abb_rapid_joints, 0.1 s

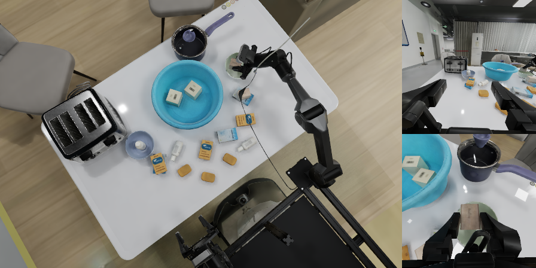R joints -8 141 -136 28 56 -47, 609 -300 113, 54 33 -78, 53 -85 1, 37. L joints -3 3 0 0 4 -4, 184 282 203, 100 -4 1, -4 -100 -1, 88. Camera 299 137 1258, 13 -10 -99, -61 -80 0
T_ROB_R: MoveAbsJ [-8.4,141.0,-135.7,28.0,56.2,-46.8], vmax, fine, tool0;
T_ROB_R: g_MoveTo 37.0;
T_ROB_L: MoveAbsJ [-3.0,3.2,0.0,0.5,4.0,-4.4], vmax, fine, tool0;
T_ROB_L: g_MoveTo 87.8;

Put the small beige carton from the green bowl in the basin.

T_ROB_R: MoveAbsJ [-8.8,140.1,-134.7,27.9,55.8,-46.5], vmax, fine, tool0;
T_ROB_R: g_MoveTo 31.5;
